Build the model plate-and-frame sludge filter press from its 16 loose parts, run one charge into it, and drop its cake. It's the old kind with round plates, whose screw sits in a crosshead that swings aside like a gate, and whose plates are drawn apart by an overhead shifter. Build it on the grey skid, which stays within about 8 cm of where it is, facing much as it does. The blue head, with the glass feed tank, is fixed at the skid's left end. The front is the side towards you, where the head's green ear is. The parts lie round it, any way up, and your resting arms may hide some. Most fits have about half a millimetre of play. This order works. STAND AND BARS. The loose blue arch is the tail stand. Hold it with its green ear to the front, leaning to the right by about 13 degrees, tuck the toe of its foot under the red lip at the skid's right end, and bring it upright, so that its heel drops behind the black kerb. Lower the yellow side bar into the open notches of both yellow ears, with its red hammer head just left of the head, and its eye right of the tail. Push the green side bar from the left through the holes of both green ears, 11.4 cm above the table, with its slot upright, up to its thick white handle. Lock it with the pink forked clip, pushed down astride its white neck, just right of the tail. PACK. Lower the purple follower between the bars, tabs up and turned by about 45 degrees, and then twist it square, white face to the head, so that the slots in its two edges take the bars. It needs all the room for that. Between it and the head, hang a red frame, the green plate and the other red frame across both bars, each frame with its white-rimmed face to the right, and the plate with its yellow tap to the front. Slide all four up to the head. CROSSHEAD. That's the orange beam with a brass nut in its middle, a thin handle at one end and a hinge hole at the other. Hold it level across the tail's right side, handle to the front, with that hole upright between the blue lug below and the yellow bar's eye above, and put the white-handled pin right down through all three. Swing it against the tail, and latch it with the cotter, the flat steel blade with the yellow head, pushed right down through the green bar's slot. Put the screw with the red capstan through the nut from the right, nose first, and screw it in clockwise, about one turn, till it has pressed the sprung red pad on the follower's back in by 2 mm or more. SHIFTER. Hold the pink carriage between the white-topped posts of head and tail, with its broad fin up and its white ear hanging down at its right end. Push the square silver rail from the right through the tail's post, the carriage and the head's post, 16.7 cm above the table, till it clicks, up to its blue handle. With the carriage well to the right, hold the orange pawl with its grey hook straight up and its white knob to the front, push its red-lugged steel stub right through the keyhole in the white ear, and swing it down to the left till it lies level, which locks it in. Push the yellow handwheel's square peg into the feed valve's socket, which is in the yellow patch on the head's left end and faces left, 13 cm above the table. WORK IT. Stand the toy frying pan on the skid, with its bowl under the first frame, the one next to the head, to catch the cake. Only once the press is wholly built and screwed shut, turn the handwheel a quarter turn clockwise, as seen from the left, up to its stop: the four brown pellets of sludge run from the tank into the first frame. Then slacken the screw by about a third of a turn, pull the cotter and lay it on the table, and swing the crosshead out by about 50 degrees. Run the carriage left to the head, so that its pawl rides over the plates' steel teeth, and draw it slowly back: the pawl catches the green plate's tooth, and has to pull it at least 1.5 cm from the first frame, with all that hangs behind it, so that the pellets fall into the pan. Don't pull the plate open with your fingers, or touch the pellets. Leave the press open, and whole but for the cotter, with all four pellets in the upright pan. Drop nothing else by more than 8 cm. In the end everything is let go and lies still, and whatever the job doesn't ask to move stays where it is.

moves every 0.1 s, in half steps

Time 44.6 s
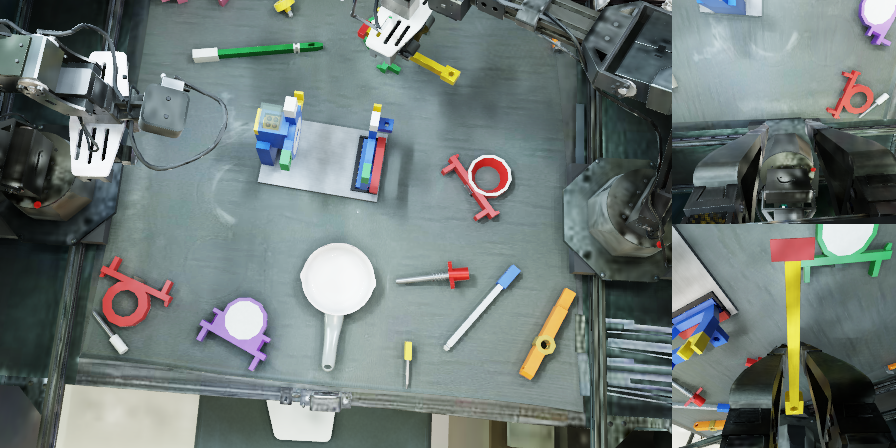C577 R526724369509600496552498585010 L435695321512599499494500400032

R365438433498450500491
R384448426498452502491
R402456423498456502491
R429476437500466502491
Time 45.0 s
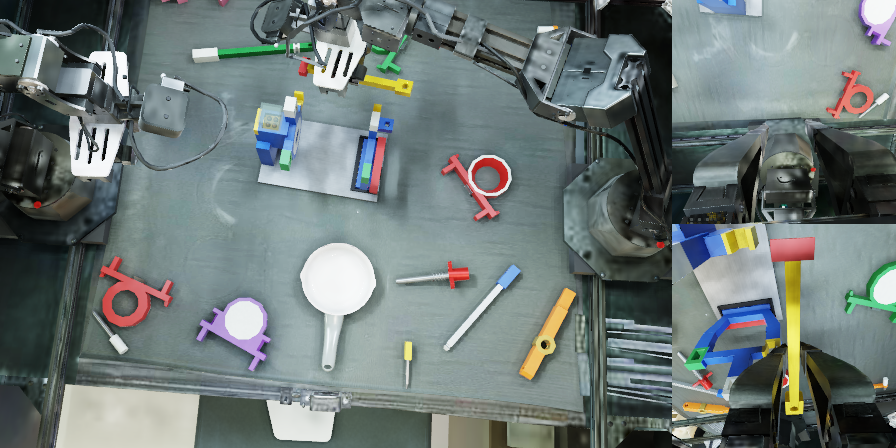C577 R507719355512599497526500597010 L435695321512599499494500400032

R447496448501474504491
R469510475501486506491
R485516494501494506491
R495508505
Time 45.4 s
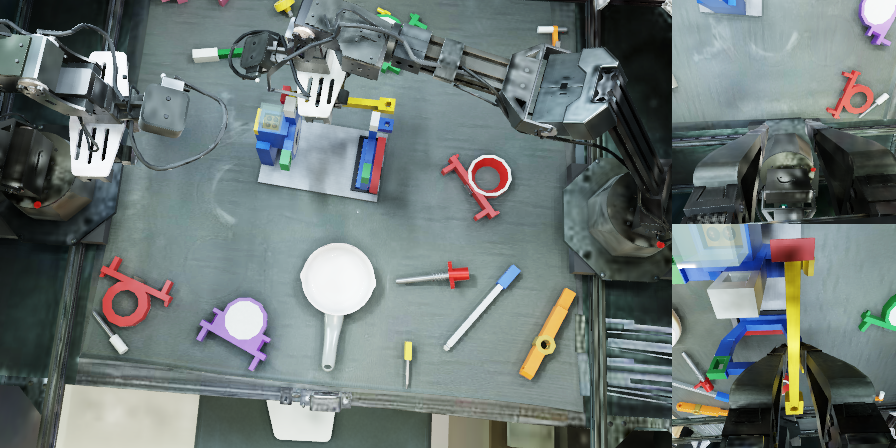C577 R501722348512599498517500598010 L435695321512599499494500400032

R501500508
R501490508
R501488508
R499486508
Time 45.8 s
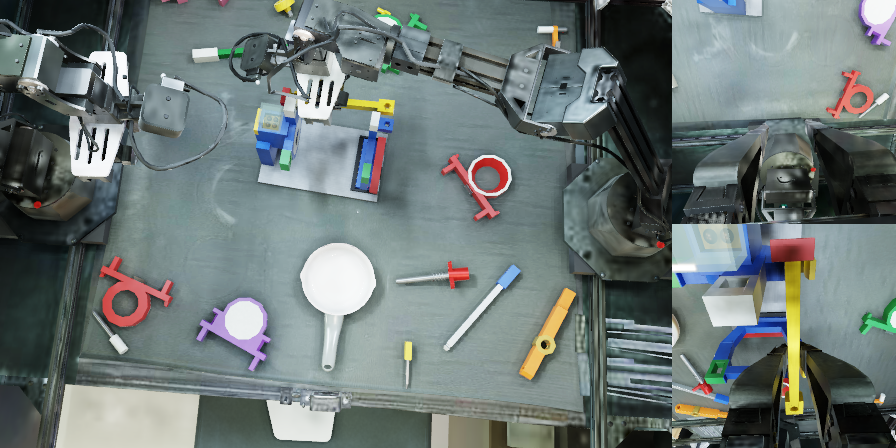C577 R501723348512599498517500599010 L435695321512599499494500400032

R501486508
R501488508
R501488506
R501488504
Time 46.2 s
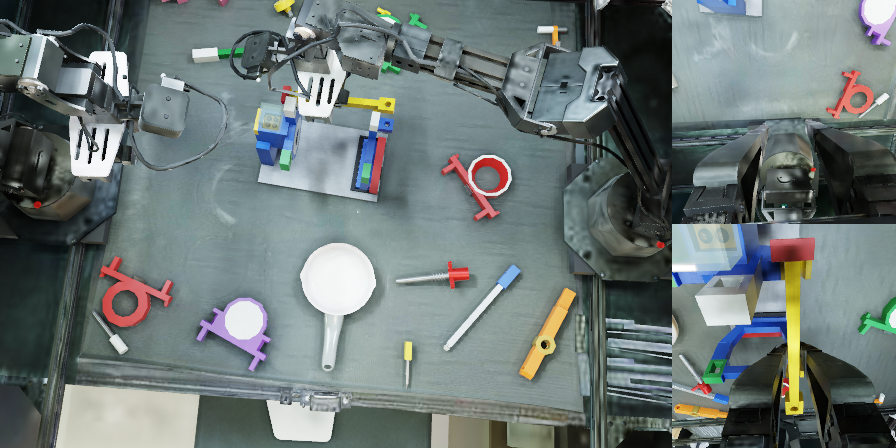C577 R501723349512599497517500599010 L435695321512599499494500400032

R500490500
R500494498
R500496498
hold
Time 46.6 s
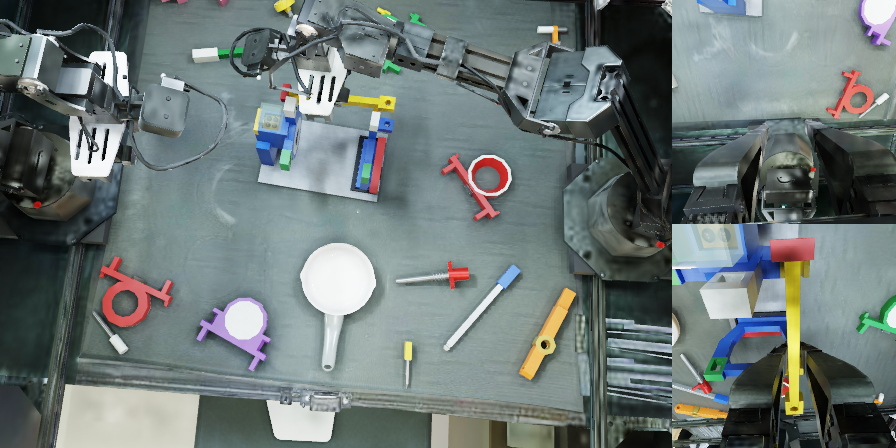C577 R501722349511599498517500599010 L435695321512599499494500400032

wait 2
R498504502498500500491
R497504505496502503491
R499508504
R499508506
R498508502
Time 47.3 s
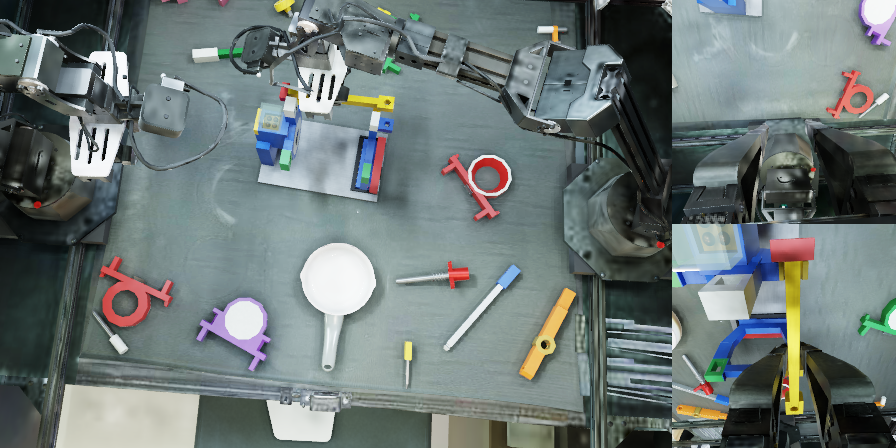C577 R501722350509599497518502598010 L435695321512599499494500400032

R500512502
R502512502
R502514502
R500512502
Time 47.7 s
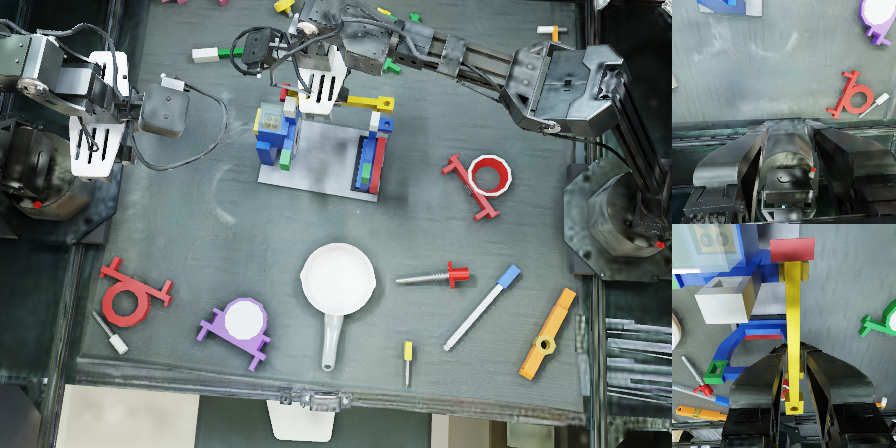C577 R501723350509599496518502598010 L435695321512599499494500400032

R500514502
R500514502
R502516502
R504516501
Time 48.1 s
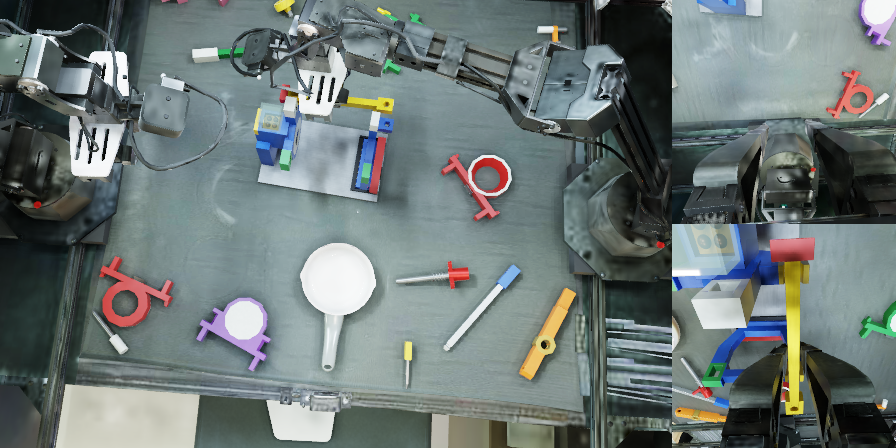C577 R501724350509600497518502598010 L435695321512599499494500400032

R504514501
R504512501
R506512501
R508508501
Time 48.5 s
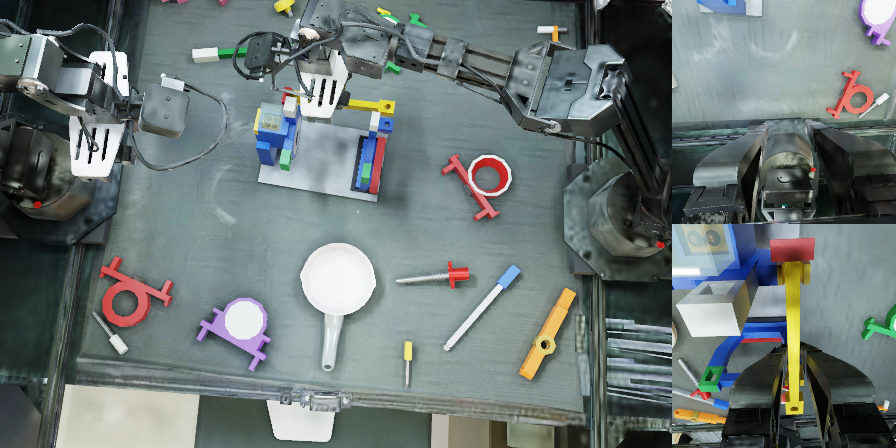C577 R502726350510599496518502598010 L435695321512599499494500400032

R508508499
R506508499
R502508500
R502512500500500502491
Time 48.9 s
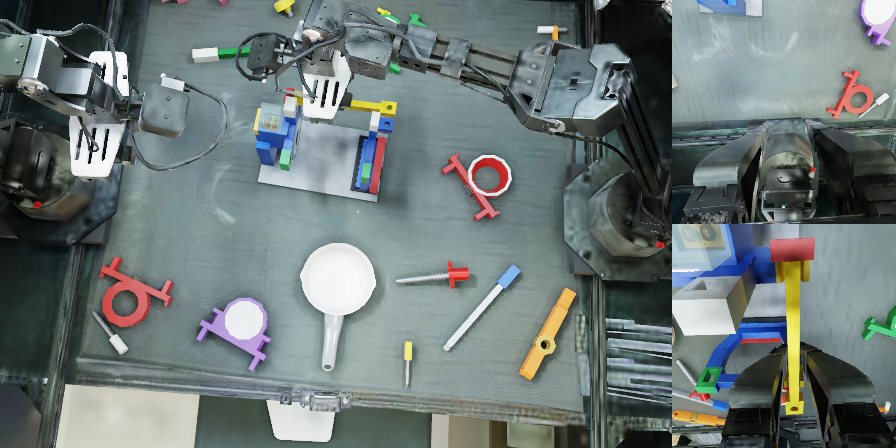C577 R502727350509599496518502598010 L435695321512599499494500400032

R502516498501500506491
R500516500502500510491
R498516500502500512491
R498514500502500510491
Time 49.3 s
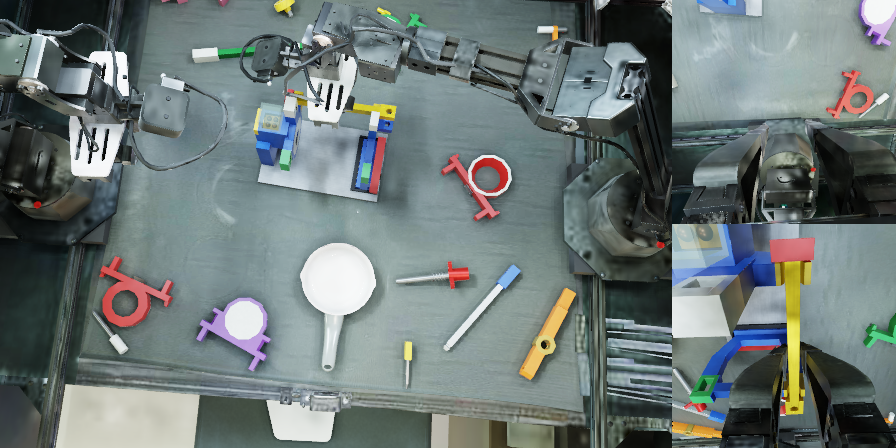C577 R502729350503600498518501598010 L435695321512599499494500400032

R500514500499500508491
R500508500
R500506500
R500504500
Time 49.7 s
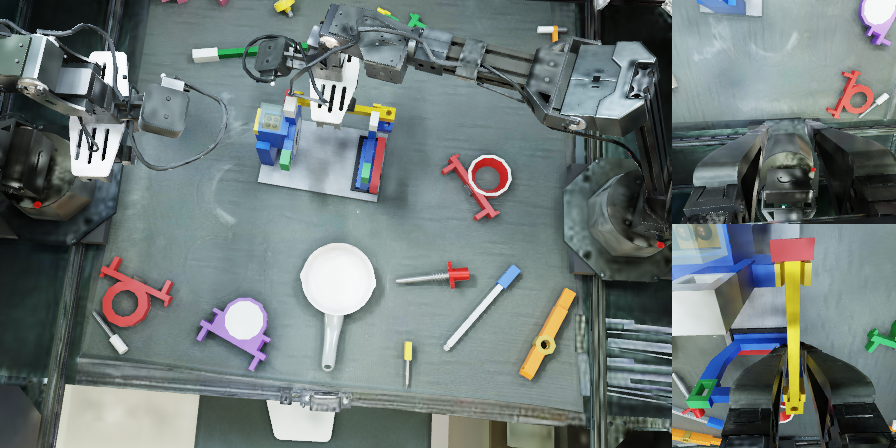C577 R502730350500600498518502598010 L435695321512599499494500400032

hold
R500504498
R500504498
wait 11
R500502500500500498519
R500504500500500498519
R502502500500500498515
hold
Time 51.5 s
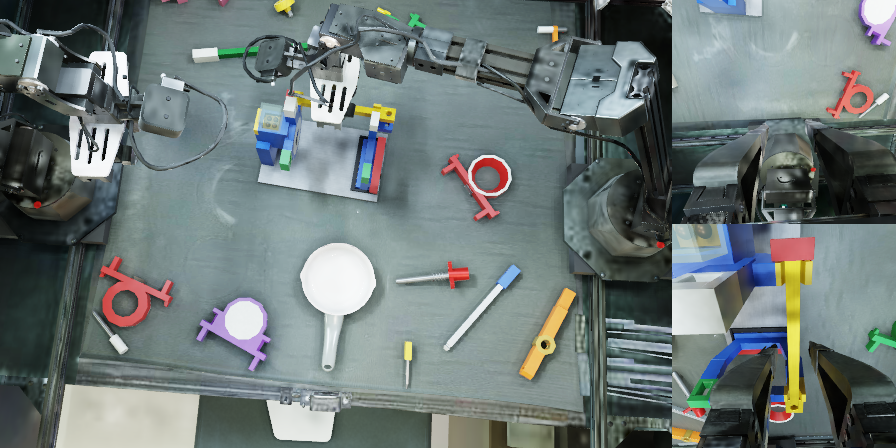C577 R502730349501600497518502598027 L435695321512599499494500400032

hold
hold
hold
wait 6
R500476500 L515508516500498500500
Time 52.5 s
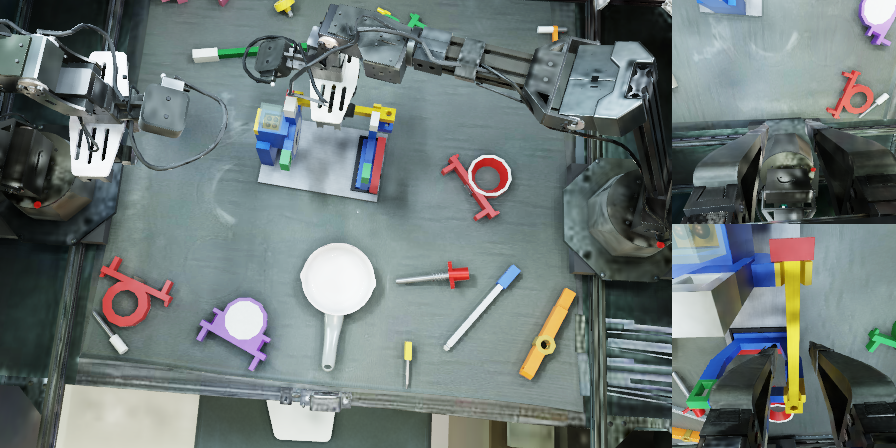C577 R502731350501600497518502598027 L435695321512599499494500400032

R500450502 L527518530502496502500
R508416501 L544532558505492503500
R516392497 L553542572505492505500
R552372483503500506500 L553556599503490508500
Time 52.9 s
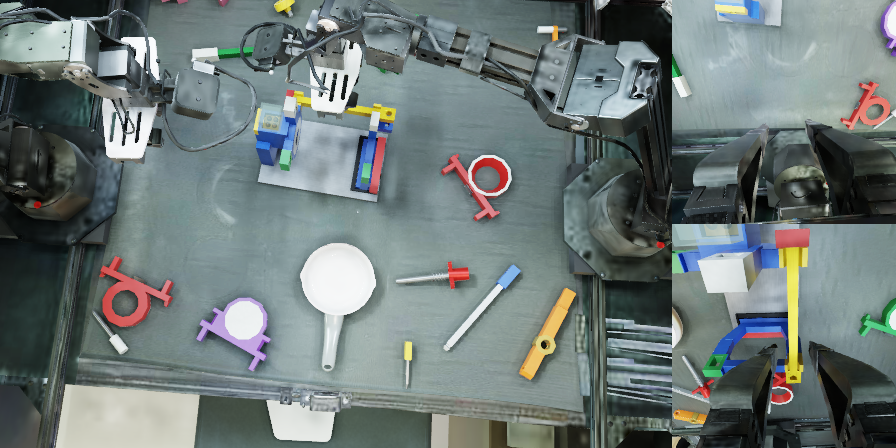C577 R504718349502600497517503598027 L443700330510599501496502400032

R585364472506500509500 L551564613503490508500
R615380463506500509500 L539568623503488506500
R633400456503500508500 L527570627503490506500
R642426452503500506500 L509574628501490508500
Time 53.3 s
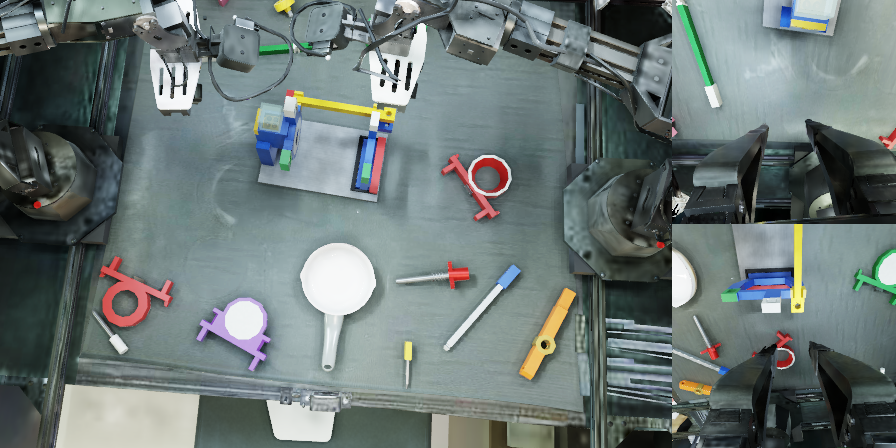C577 R523697342497600500517501599027 L450713352506600503501503400032

R648442451503502506500 L495578629499490508500
R654466450503502506500 L480580625499490506500
R658482450503502506500 L470580623499490506500
R644504454 L461576606499492504500
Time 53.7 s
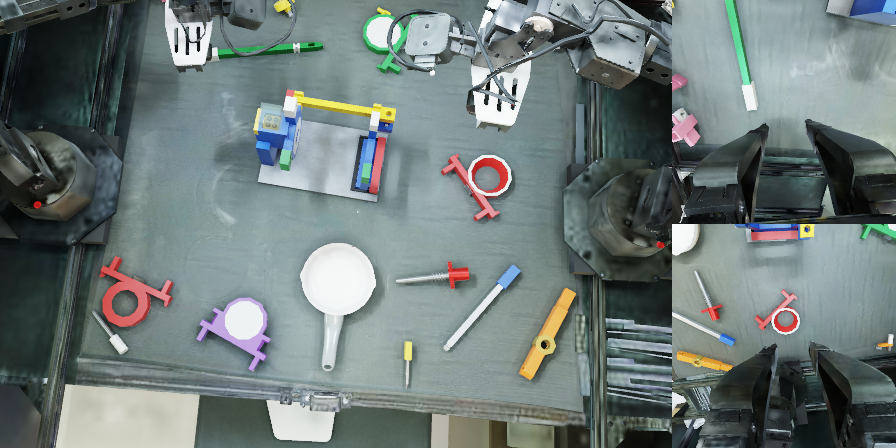C577 R546689334492600502517499599027 L448725371502600503505503400032

R629518458502502502500 L458570592499492504500
R604530467 L462564567498494502500
R588532471500500500500 L470560550
R565532479 L478550526
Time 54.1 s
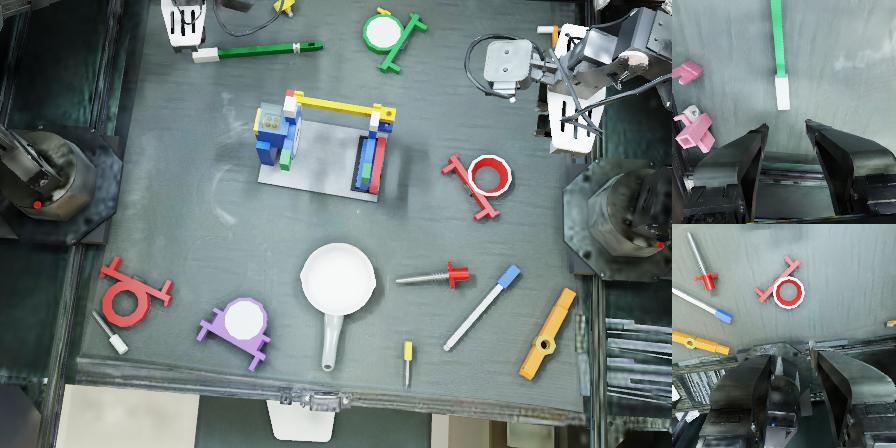C577 R568691327488599504517498599027 L442738385500600503508503400032

R552532485500502498500 L488542512
R529528491 L492526501
R512522498 L494512499
R502518502497502494500 L494502499
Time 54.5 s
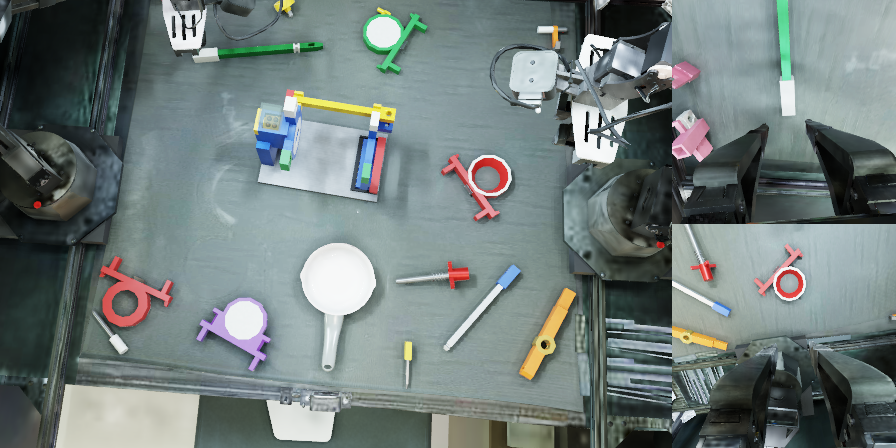C577 R573692325486599505517497598027 L441742386500600503508503400032

R500516500497502494500 L494500499
R500516500497502494500 L494500499
R500518500497502494500 L496498501
R500514500497500494500
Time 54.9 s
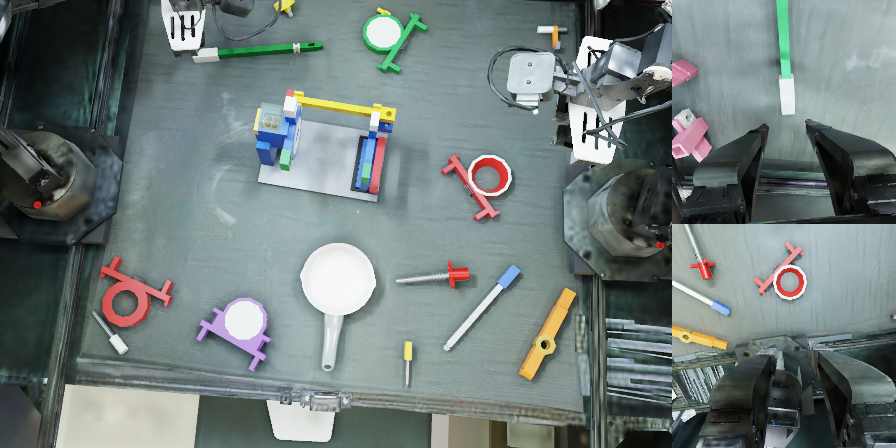C577 R573693325487599505517498598027 L441743386500600502508502400032

R500508500 L500496500
R500504500 L502496500
hold
L500496500
L502496500
L500496500
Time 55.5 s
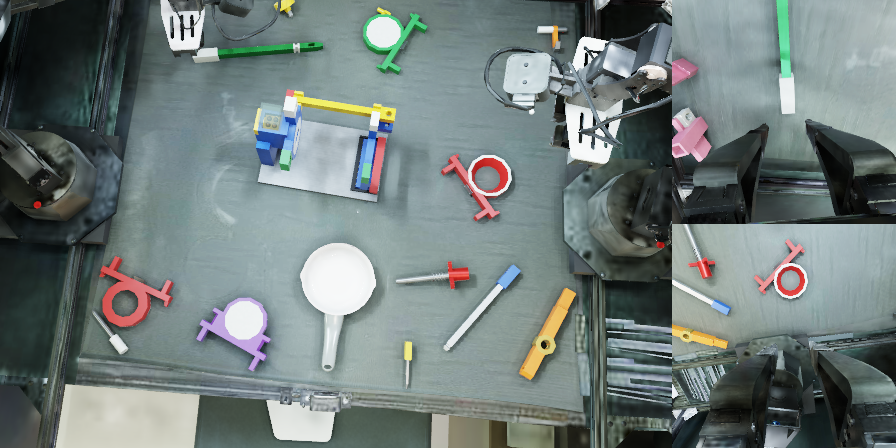C577 R573694325489599504518498598027 L441743386500600502508502400032

L502496502
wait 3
L502514500498498502500
L502530498
L502544498
L499550494497498505500
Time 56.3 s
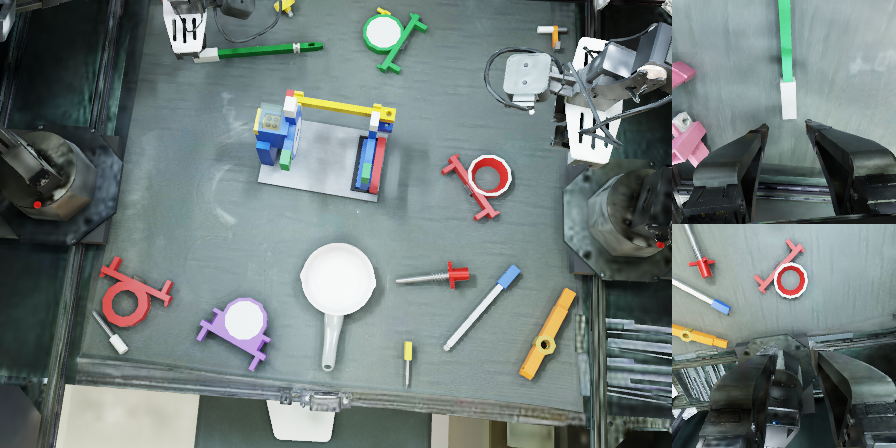C577 R573694325489599504517498598027 L441746386500600502509502400032

L499546494497498505500
L497534494
L497528496
L497528494
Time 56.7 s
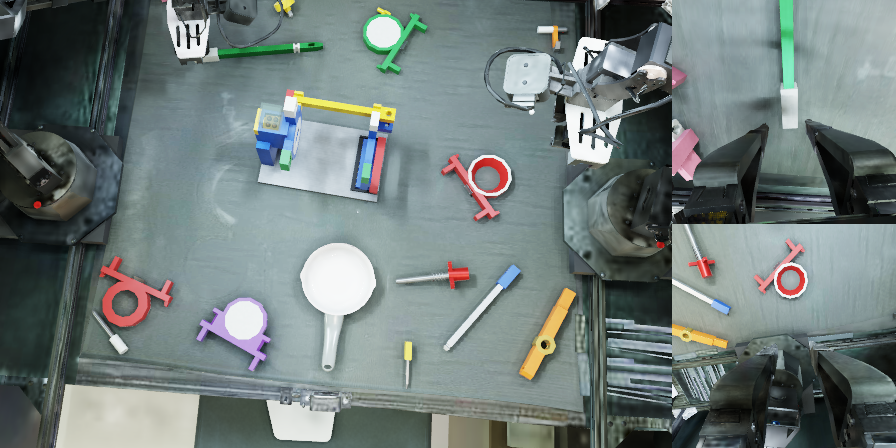C577 R573694325489599504517498598027 L441750386499600502510502401032

L499530496
L497530494
L497524494
L497524494
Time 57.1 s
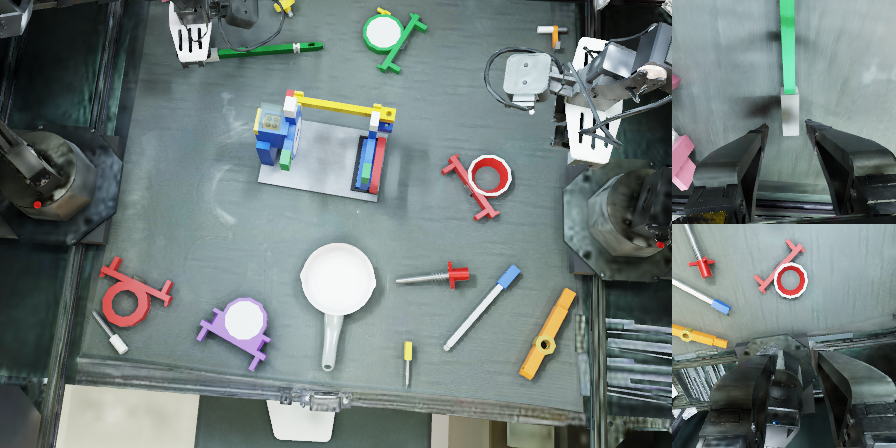C577 R573694325489599504517498598027 L441753387499600502510502401032

L497526494
L497522496
L497516494
L495512495
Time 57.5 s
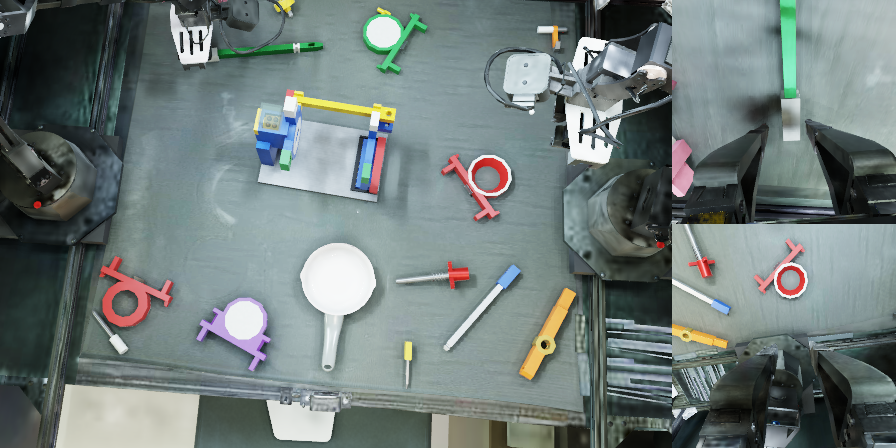C577 R573694325489599504517498598027 L441755387499600502510502401032

L497512494
L499512494
L499512494
L497508494
L497504496
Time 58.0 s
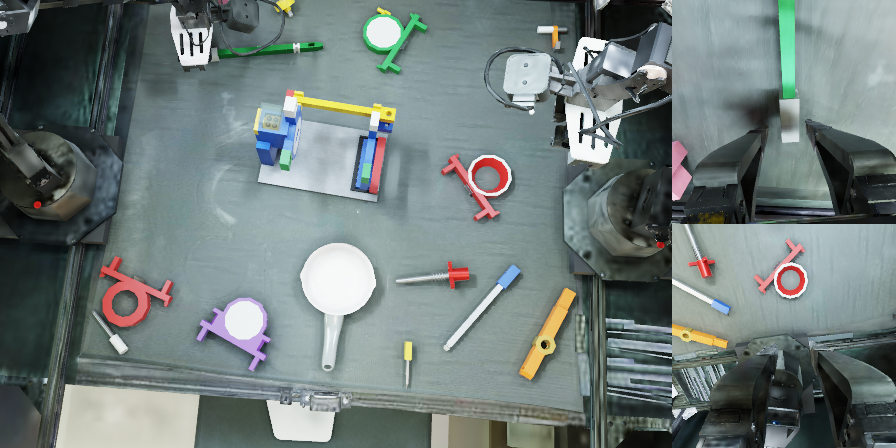C577 R573694325489599504517498598027 L441756386498600501510501401032

hold
hold
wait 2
L500500500500500500468
L502500500500500500468
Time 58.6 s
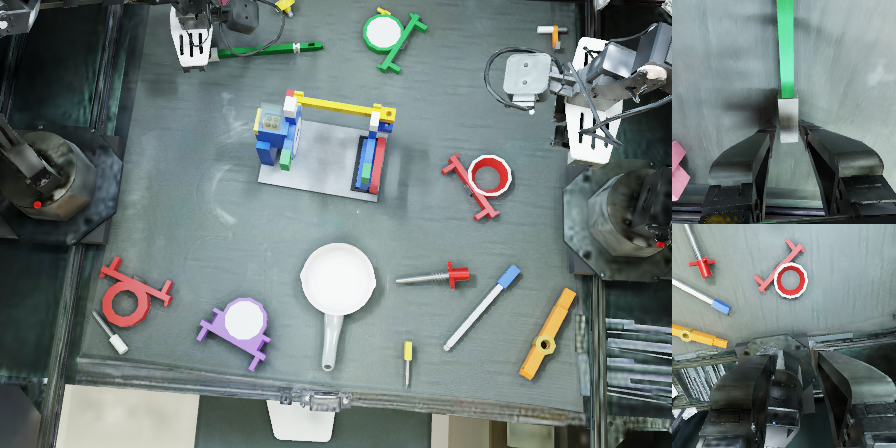C577 R573694325489599504517498598027 L440756386498600501510501401017

L502500500500500500482
L500500498498500500485
L502500500500500500485
L500500500500500500485
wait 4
R495504517510500488500 L502476500
R490508536519500479500 L502454500
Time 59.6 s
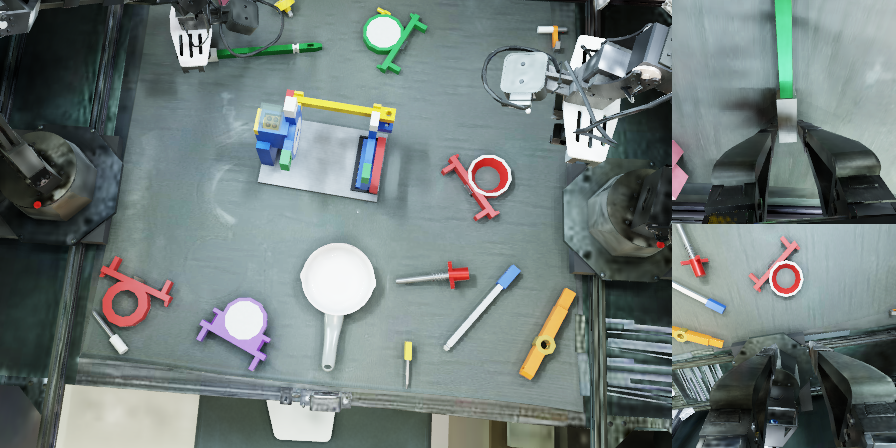C577 R573695327493600507518494598027 L440755385497600499510500401016

R475508555533498464500 L519416495
R461504569546498458500 L538388496505500495490
R433496576564494455500 L550362486507500493490
R416488579575492453500 L555346479510502488490
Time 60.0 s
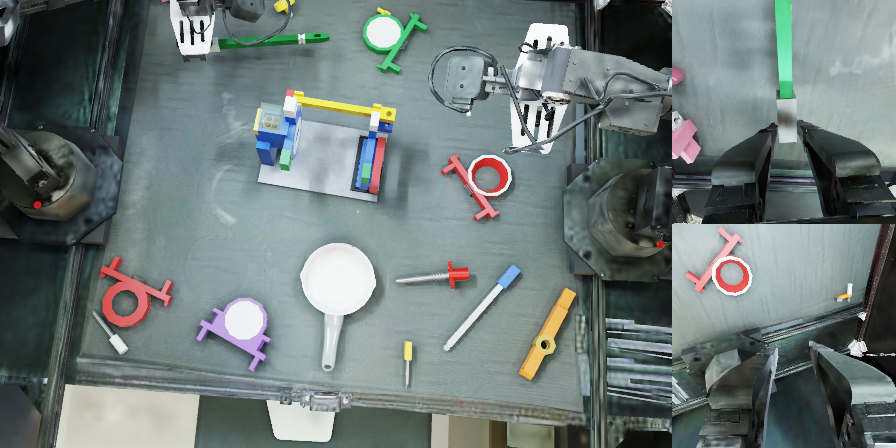C577 R565697340519592535511462592027 L444739382496600499510500400016

R391476563585488462500 L557340474515504481490
R374468549588484469500 L558336472518508475490
R357464516590476481500 L558336470521510468490
R347462493593472489500 L556334469524512464490
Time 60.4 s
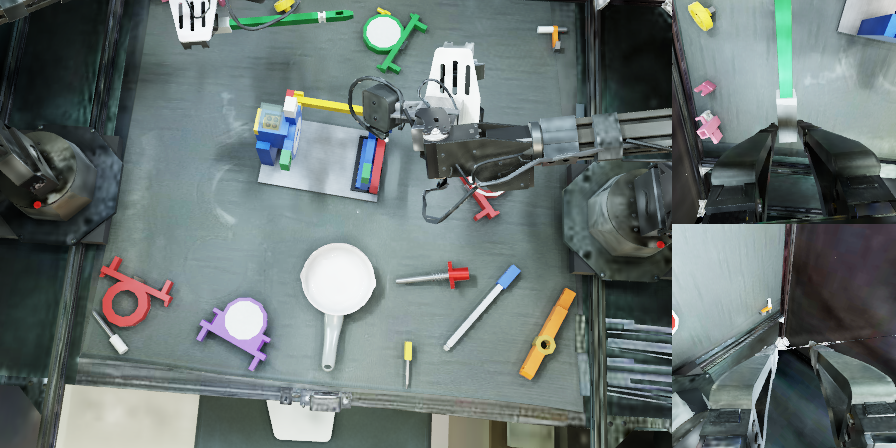C577 R543695347529556577491421561027 L454713376509599508505508400016

R345466457589468497500 L551334463525512457490
R349470434586464504500 L544334460525512455490
R361480407577462514500 L535332456525512453490
R371488392572460519500 L526332451524514451490
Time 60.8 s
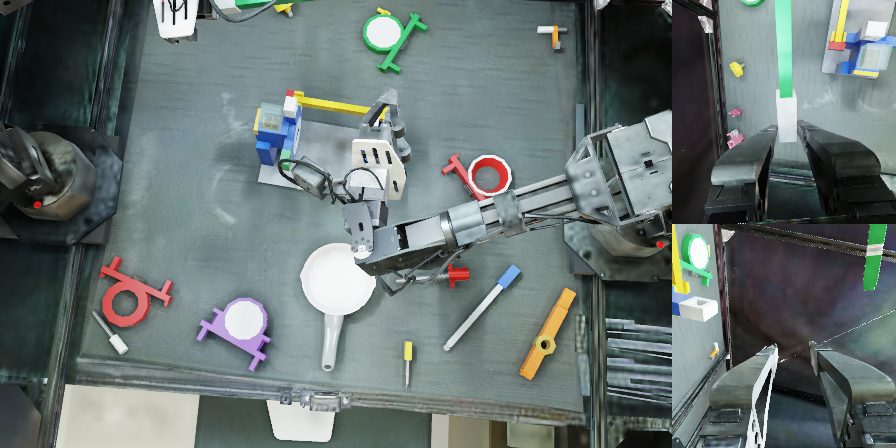C577 R517694336510512599482402513027 L461688368533592519500521402016

R387506379564458522500 L511334441522516450490
R402520372558456523500 L497338436520516450490
R429540388544462521500 L469390424514516461490
R450556409532470519500 L449440415510518472490
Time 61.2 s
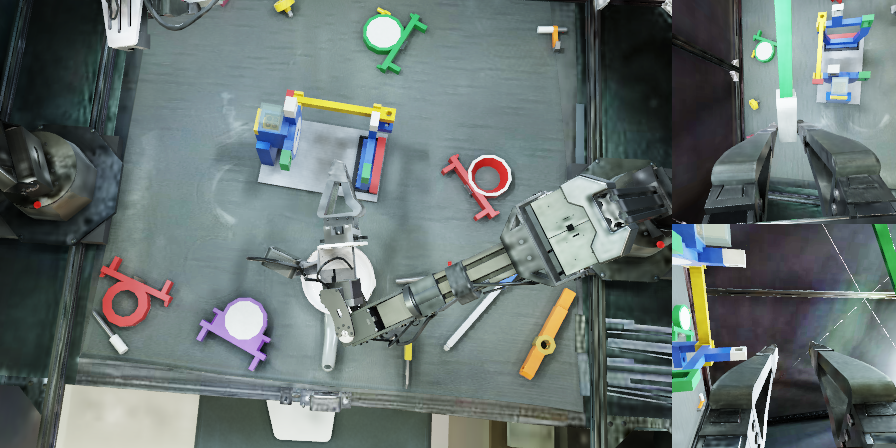C577 R501702318488482598490402481027 L460667357555580523497530405016

R477558447517484515500 L443532438500512498490
R494556475508492511500 L447600464495508517490
R502540489504496510500 L451638486489500532490
R503526493502498510500 L450646492488498536490
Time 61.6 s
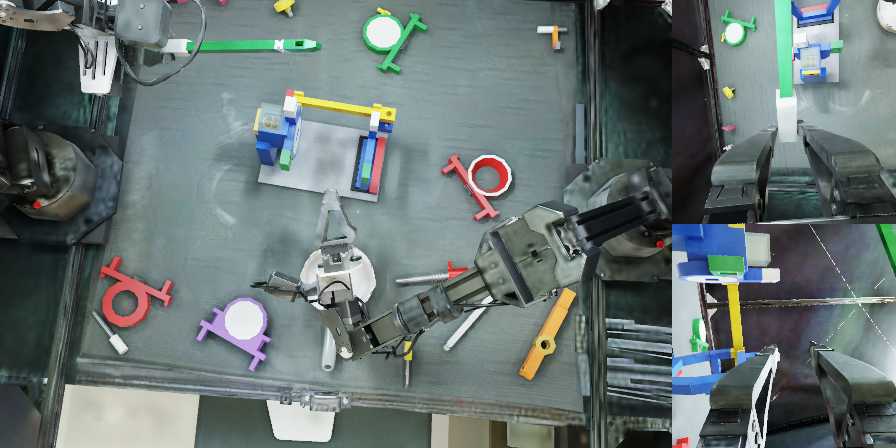C577 R499717313482474595494404473027 L449682347548586517488526404016

R503504493500500510500 L444644493488498538490
R501486494500500510500 L436642492488496538490
R501476492500498510500 L429634487486496539490
R501474492500498510500 L424632484486496539490
